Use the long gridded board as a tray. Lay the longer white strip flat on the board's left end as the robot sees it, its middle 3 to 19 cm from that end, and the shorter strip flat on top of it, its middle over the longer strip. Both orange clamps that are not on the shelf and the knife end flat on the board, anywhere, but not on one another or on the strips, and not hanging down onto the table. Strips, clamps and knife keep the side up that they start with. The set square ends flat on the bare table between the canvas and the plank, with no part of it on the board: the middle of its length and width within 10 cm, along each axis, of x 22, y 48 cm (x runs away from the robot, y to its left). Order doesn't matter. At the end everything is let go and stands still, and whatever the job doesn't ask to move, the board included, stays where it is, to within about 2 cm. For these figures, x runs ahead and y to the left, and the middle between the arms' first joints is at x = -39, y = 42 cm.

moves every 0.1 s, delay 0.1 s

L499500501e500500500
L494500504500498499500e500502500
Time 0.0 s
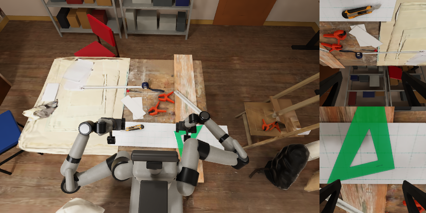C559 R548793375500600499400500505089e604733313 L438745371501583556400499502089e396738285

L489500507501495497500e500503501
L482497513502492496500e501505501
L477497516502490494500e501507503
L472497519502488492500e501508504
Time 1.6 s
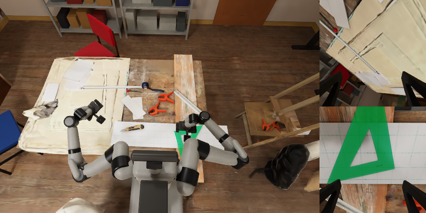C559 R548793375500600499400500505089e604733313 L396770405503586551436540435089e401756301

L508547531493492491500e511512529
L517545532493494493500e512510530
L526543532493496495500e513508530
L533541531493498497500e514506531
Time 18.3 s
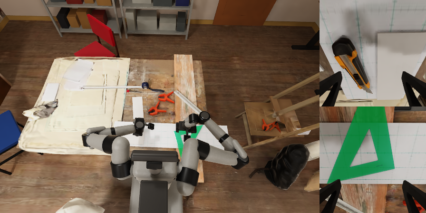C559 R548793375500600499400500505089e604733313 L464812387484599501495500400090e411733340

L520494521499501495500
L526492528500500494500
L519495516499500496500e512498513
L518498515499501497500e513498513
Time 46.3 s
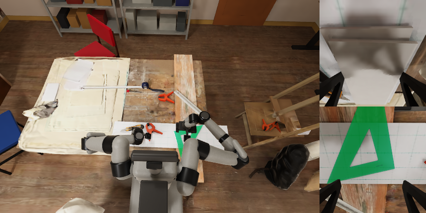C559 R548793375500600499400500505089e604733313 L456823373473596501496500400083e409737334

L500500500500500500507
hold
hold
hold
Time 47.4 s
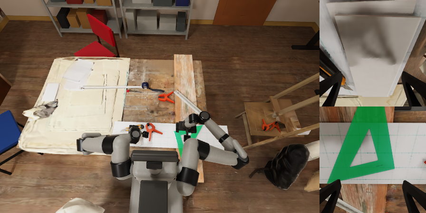C559 R548793375500600499400500505089e604733313 L449818374474596503495501400089e404732331

L476498494
L472496497
L460493498
L472496496
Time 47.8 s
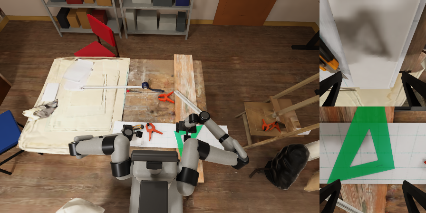C559 R548793375500600499400500505089e604733313 L438817374474597502495501400089e399726324

L476494495
L474491497
L461487499e494465487
L472492498e498474493
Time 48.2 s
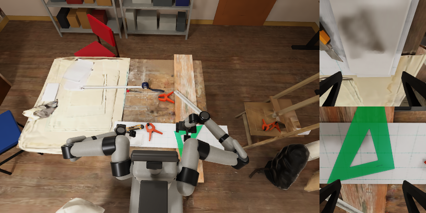C559 R548793375500600499400500505089e604733313 L427814374474597501495500400089e395717318

L470481500
L461470502
L455464502
L462464503501499502500
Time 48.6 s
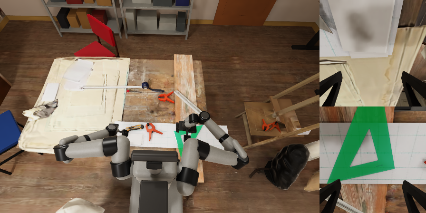C559 R548793375500600499400500505089e604733313 L414807373475597500495499400089e395705313

L482480500
L493492501
hold
hold
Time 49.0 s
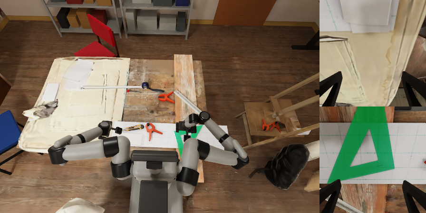C559 R548793375500600499400500505089e604734313 L407800373473596501495500400089e395697309

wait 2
R499500503500502501500e499501501
R495500511500507505500e498505502
R491500523500515510500e495510505
R487500536499521514500e492514509
R483499547499526518500e489518513
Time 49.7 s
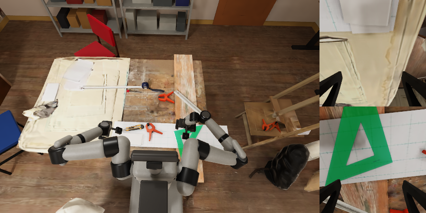C559 R546793381492600500402492519089e603736314 L407801373474596501495499400089e395697309

R480497558499531522500e486521516
R480496567499534525500e482521520
R482497573498536526500e479521524
R484499577498538525500e475520527
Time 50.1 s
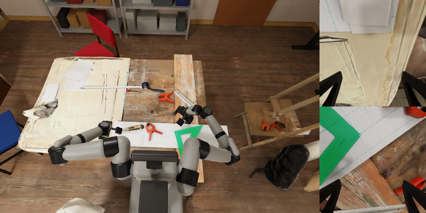C559 R540793405464593508427466560089e597744321 L407801373474596501495499400089e395697309

R485502578497538524500e471518530
R485508574496537522500e467515532
R486514569495536518500e465511533
R485518560493534515500e463506533
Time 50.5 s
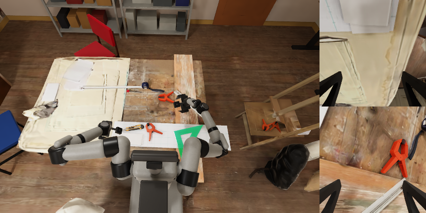C559 R538796433448581528476455586089e588750331 L407801373474596501495499400089e395697309

R485522550492531511500e462502532
R484524540492528507500e462499530
R482524529492525504500e463496527
R482523520493521501500e466494523
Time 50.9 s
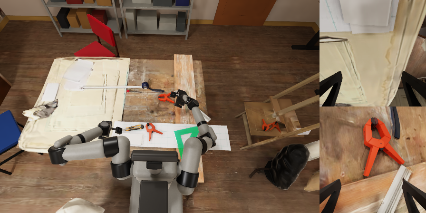C559 R535808455455577544529466590089e572751345 L407801373474596501495499400089e395697309

R484519512493517498500e470493519
R487515507494513498500e475493515
R490509504496509498500e481494511
R494505501498505498500e489495506
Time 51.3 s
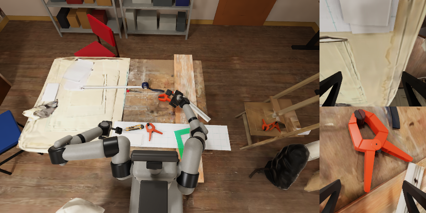C559 R530816459466582546547473584089e561749352 L407801373474596501495499400089e395697309

R496502500e495497503
hold
hold
hold
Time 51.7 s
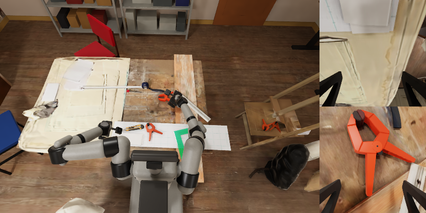C559 R529817459469583546550473583089e559748354 L407801373474596501495499400089e395697309

hold
hold
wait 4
R500502501500501500460
R500504501500501500460
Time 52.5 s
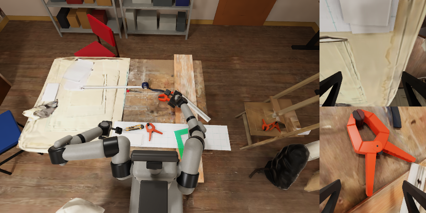C559 R529818459469583546550474582082e559748354 L407801373474596501495499400089e395697309

R500504502500500500466
R500504502500500500487
R501502503
R500501504
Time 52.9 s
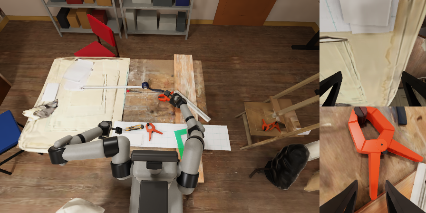C559 R528821459469584544551476582039e557748354 L407801373474596501495499400089e395697309

R500501504
R500502504
R500500504
R500500504
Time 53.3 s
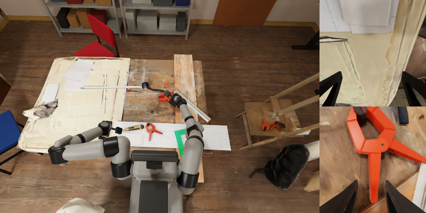C559 R528822459469584544551476582039e555748355 L407801373474596501495499400089e395697309

R500501504
R501502503501500500500
R500502503
R500502504
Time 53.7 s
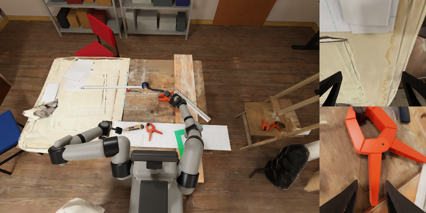C559 R528824459469584544552476582039e553748356 L407801373474596501495499400089e395697309

R500503504
R499502503
R499501503502500500500
R500499503
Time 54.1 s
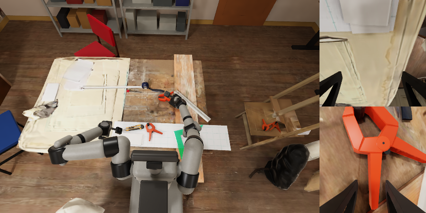C559 R528825460469584545552475582039e551747357 L407801373474596501495499400089e395697309

hold
hold
hold
hold
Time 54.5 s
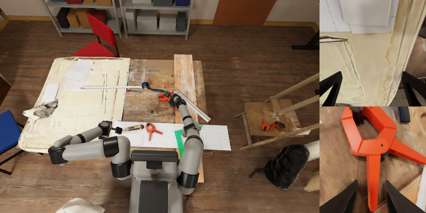C559 R528825461469584545552475582039e551747357 L407801373474596501495499400089e395697309

R502499501
hold
hold
R500499501500500500460
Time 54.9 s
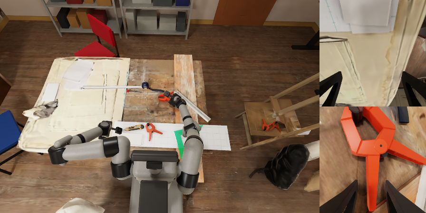C559 R528825461469583546552474582039e551747357 L407801373474596501495499400089e395697309

R500499501500500500460
R500500500500500500476
R499502498499500500488
R499501499499500500488
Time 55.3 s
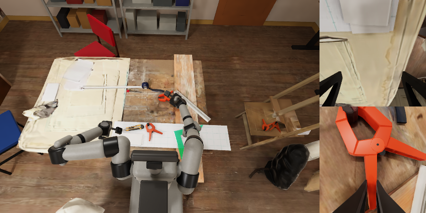C559 R528824461469583546552474581013e551747357 L407801373474596501495499400089e395697309

R499501499500500500488
R500502499
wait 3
R500484500
R500468500
R503455501
R507448503
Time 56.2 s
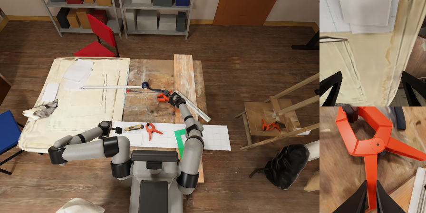C559 R526820460469584545551474582013e555747355 L407801373474596501495499400089e395697309

R506453502
R502463500
R501482498
R501495498
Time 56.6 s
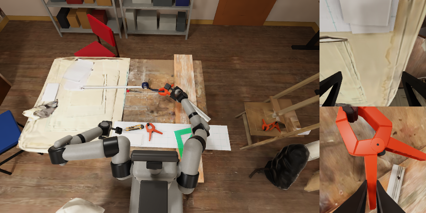C559 R529801461470583547552473581013e563743354 L407801373474596501495499400089e395697309

R500501498
R499501498
R499501498
hold
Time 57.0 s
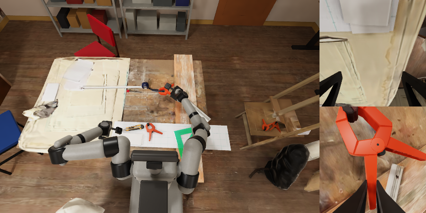C559 R529800461470583547552473581013e564742354 L407801373474596501495499400089e395697309

hold
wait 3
R499498500e501499500
R497495498503497498490e505497498
R494492496507494495490e512494496
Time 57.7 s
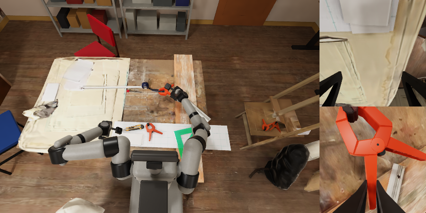C559 R529801461470583546552474581013e564742354 L407801373474596501495499400089e395697309

R493489493511492492490e518490494
R490489485513490492490e523487491
R488494473512488492490e527484487
R490503459510488493490e530481484
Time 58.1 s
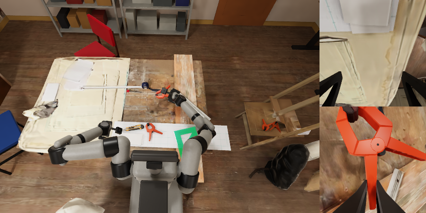C559 R523799453472580552537459583013e572738351 L407801373474596501495499400089e395697309

R493510445507488495490e532478481
R498515431503490498490e532476477
R504517420500493500490e532473474
R509516413498496502490e529472472
